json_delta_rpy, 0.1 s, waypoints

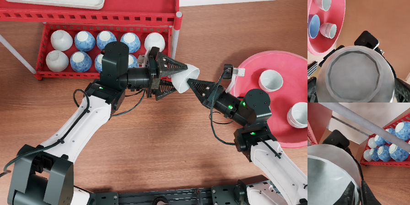R 314 -93 236, 66 75 -10, 30 -38 -88, 6. L 319 -52 268, 4 -99 -15, 27 -14 95, 76. Camera 33 38 899, 33 -2 -95, -6 -100 0

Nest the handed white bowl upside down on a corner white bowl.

{"right": {"position": {"x": -0.6, "y": 1.5, "z": -0.8}, "rotation": {"roll": 0.0, "pitch": 0.4, "yaw": 0.6}, "grip": 0.28}, "left": {"position": {"x": -0.3, "y": -1.6, "z": 1.4}, "rotation": {"roll": 0.1, "pitch": -0.8, "yaw": 0.0}, "grip": 0.37}}
